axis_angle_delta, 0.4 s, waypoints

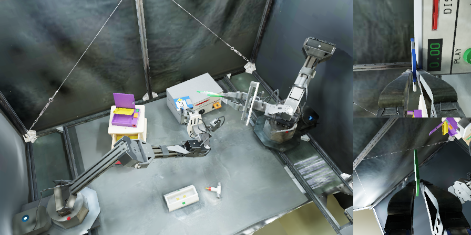R 54 -166 341, 73 68 -9, -49 42 -77, 5. L 208 -93 135, 99 -11 -1, -2 -1 -100, 5. Camera -480 242 1075, 56 -24 -80, -39 -92 0

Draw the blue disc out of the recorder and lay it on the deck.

right position: 0.0 -0.1 0.0; rotation: -0.99 -0.10 0.11 0.2; gripper: 0.0
left position: -0.4 -0.1 -0.5; rotation: 0.76 0.19 -0.63 0.5; gripper: 0.0
